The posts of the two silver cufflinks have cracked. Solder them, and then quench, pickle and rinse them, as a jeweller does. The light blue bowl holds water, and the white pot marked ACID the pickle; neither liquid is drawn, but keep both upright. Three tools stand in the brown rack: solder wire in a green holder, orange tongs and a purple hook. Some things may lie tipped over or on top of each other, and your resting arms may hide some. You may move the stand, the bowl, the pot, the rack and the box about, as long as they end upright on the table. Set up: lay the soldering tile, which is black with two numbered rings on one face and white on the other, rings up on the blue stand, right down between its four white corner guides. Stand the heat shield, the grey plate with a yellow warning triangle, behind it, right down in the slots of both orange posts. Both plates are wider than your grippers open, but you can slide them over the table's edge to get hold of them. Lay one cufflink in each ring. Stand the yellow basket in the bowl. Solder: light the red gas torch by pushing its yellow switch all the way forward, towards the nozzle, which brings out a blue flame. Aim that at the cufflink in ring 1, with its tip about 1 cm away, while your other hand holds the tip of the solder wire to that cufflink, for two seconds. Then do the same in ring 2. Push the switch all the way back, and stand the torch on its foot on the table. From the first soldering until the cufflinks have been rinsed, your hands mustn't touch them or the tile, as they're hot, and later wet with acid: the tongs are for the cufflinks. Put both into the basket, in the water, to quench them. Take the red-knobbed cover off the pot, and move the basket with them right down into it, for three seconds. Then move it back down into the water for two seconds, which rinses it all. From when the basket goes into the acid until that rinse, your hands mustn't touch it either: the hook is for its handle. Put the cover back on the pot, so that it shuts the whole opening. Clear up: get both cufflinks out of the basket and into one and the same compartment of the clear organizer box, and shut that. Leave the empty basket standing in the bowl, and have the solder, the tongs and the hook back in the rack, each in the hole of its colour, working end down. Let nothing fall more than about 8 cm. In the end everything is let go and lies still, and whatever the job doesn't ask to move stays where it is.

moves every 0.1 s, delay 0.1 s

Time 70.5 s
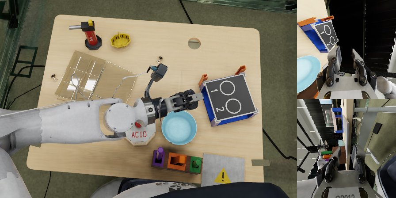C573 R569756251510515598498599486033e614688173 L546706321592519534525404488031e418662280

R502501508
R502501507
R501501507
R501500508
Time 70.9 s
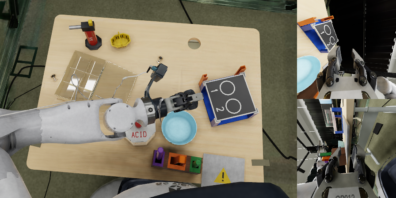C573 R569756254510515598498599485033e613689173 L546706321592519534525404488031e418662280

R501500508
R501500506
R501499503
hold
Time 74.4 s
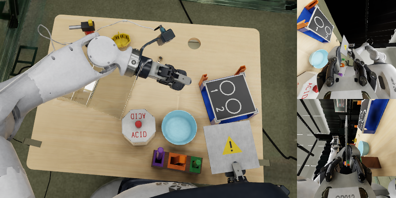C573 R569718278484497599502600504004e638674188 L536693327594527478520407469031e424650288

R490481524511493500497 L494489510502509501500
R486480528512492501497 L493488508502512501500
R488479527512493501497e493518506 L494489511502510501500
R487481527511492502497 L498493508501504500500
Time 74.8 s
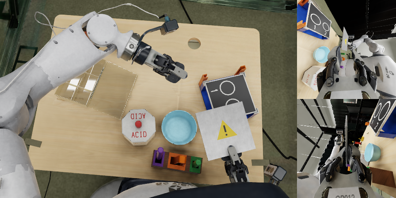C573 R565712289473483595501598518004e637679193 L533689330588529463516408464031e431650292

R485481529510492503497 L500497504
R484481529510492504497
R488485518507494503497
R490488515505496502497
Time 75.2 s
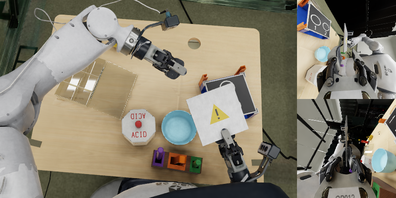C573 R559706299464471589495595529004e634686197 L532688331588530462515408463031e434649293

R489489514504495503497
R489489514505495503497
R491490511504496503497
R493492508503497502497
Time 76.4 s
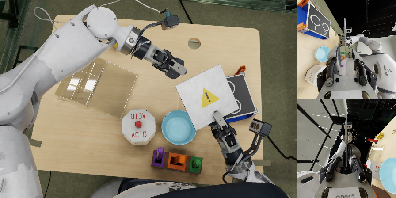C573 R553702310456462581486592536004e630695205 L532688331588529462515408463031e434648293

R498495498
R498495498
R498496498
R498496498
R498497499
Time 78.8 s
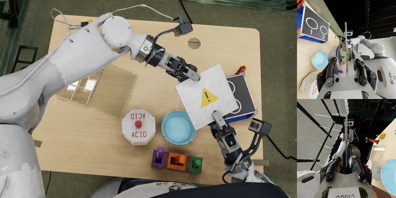C573 R552701310456461580485592537004e630695205 L542690328588529463515409462031e437649294

L506505496
L506504496
L506504496
L503503497
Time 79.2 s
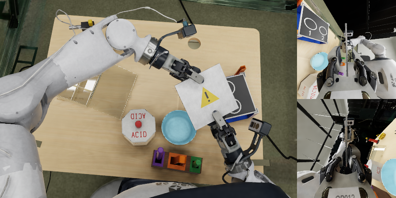C573 R552701310456461580485592537004e630695205 L545691327588529463515409462031e438649295

L501503498
L500502499500500501468
L499502499500500501468
L499501499501500500481
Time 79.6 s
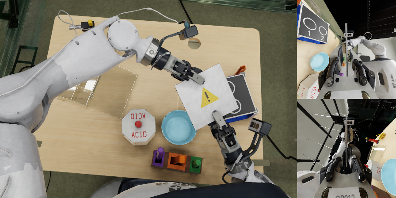C573 R552701310456461580485592537004e630695205 L545692326588530463515409462011e438649295

hold
hold
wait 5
R500500500500500500529
R500500500500500500529
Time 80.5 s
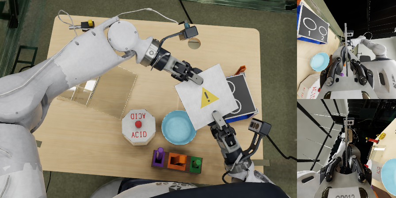C573 R552701310455461580485592537008e630695205 L545692326588530463515409461004e438649295

R500501500500500500521
R500501500500501500505
hold
R501502500
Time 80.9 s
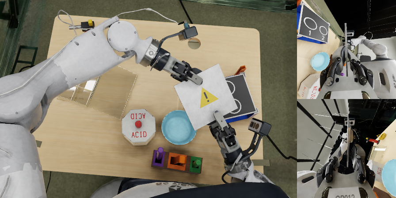C573 R552700310456460580485592537032e630695204 L545692326588530464515409461004e438649295

R501502499
R501502499
R500502500
R507508488
R513514476
R510514481
R511515481
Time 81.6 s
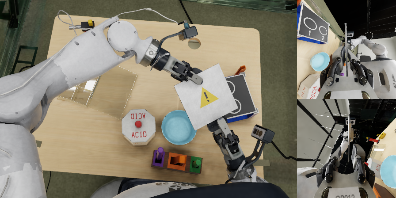C573 R555702305456459580484591538032e631693202 L545692326588530464515409461004e438649295

R515515475
R510515482
R504509493e498498491 L506503506506501503496
R501503499e497500493 L513505511513503506496
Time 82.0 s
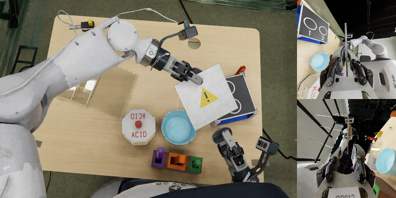C573 R559706298456460580485591537032e633689198 L545693326588531464516410460004e439649295

R501503500 L516504514516503507496
R501503499 L516504515517503507496
R501503499 L514505514517503507496
R501503499 L515503514516503507496
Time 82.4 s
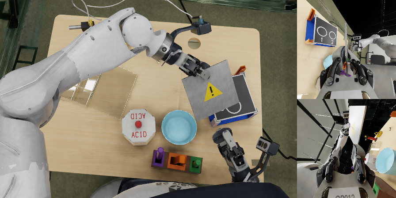C573 R559706297456460580485591537032e632689197 L551695332582547469522423441004e446644297

R500502500 L515504514516503507496
R500502500 L515504515517503507496
R500502499 L515505514516503507496
R500502499 L515504515516502507496e518494501
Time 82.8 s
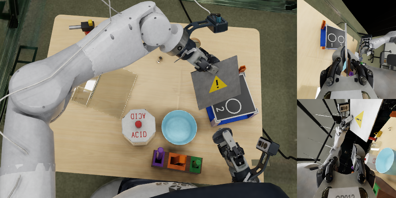C573 R559706297456460581485592537032e632690197 L557698337576562478526441423004e454640298

R500502500e496501494 L514505515517503507496e518495500
R500502500e496501493 L516502514516503506496
R501502500 L516503514516503507496
R501503499 L515504514516503507496
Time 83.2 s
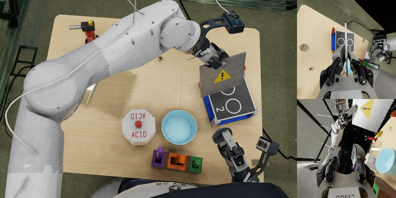C573 R559706298456460580485591538032e631690196 L563700343568573491528463411004e461637299

R501503499 L508502509510502504496
R500502499 L507502508509501504496
R500502499 L507503511511501505496
R500502499 L510502508510502504496
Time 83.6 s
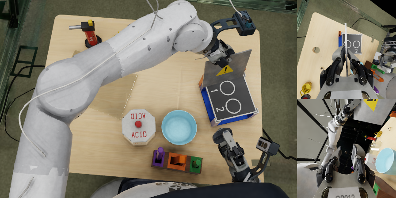C573 R559706297456460580485592537032e631690196 L568702347563578502528480406004e467635298

R500502500 L505501506506501502496
R500502500e496501494 L503501506505501502496
Re495502493 L503501507506501503496
R501502500 L505500506506501503496
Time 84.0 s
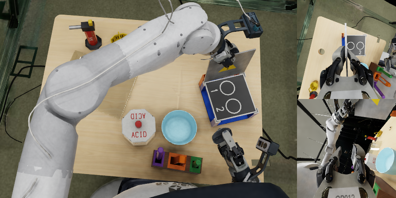C573 R559706297456460580485592537032e630690195 L570702349560580508526490404004e471634298

R501502500 L504500506506501502496
R501502499 L504501506506501502496
R500502499 L504502506505501503496
L503500504504501502496
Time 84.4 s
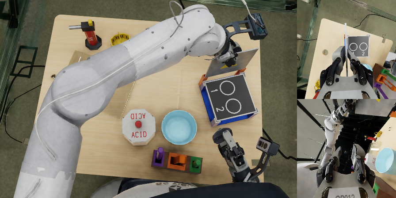C573 R559707297456460581485592537032e629691194 L572703351558581513525497403004e474633297

L500499503
L499499502
L499499502
L499499502
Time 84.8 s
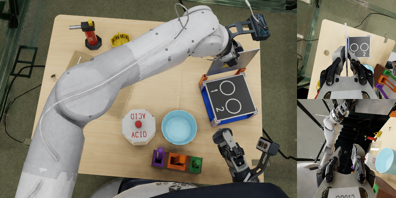C573 R559707297456460581485592537032e629691194 L573703351557581514525500403004e475633297

L499500501
L499500501
hold
L499499502
L499499502
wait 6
L500504500
L501509501499500500496
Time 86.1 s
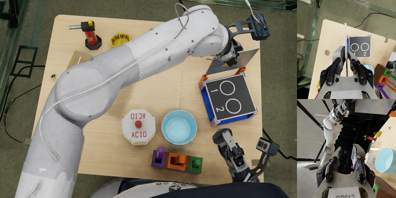C573 R559707297456460581485592537032e629691194 L572703352557581515525501403004e476633297

L501512500
L501513498
L501517498
L501522498
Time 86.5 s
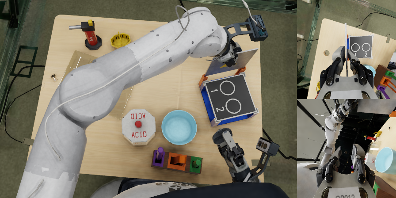C573 R559707297456460581485592537032e629691194 L573707352557581514525500403004e477635296

L499524499
L500521499
L500517499
L500514499e500513499
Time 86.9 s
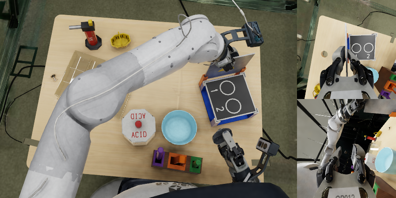C573 R559707297456460581485592537032e629691194 L573715352557581514525500403004e478640296

L500511498e499512499
L501510498
L500509499
L501507498
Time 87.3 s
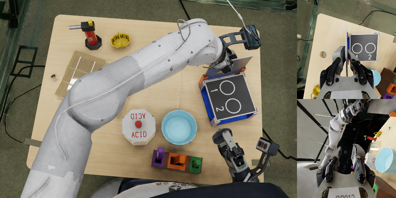C573 R559707297456460581485592537032e629691194 L573718352557581515525500403004e479643296

L501507498
L501508498
L500508498
L501505498
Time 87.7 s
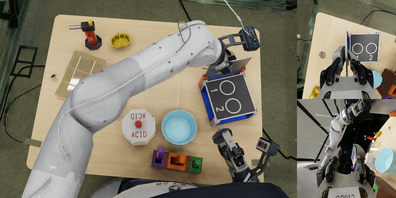C573 R559707297456460581485592537032e629691194 L573721353557581514525500403004e479645295

L501503498
L501502498
L500502498
L500502498
L500502498
L500502498
L500502498
L501502498
L501502498
L500502498
L500502498
L500502498
L501502498500500500524
L501502498500500500524
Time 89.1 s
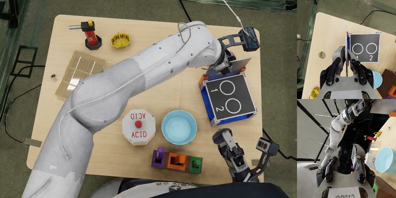C573 R559707297456460581485592537032e630690194 L573721352557581515525500403007e479645295

R493502513496500493500 L500501499499500500518
R486505526492500486500
R485498528493500486500 L501484501
R486497526494500487500 L502469500
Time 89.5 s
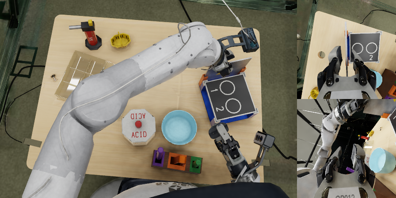C573 R555710304452474584498596528032e631690196 L572721352556582514525499403027e479645295

R488497520496500490500 L502464503
R488497521496500490500e497508508 L487474503501499499500
R486500523494500488500 L473481501501498500500
R490495521496500491500 L474486502
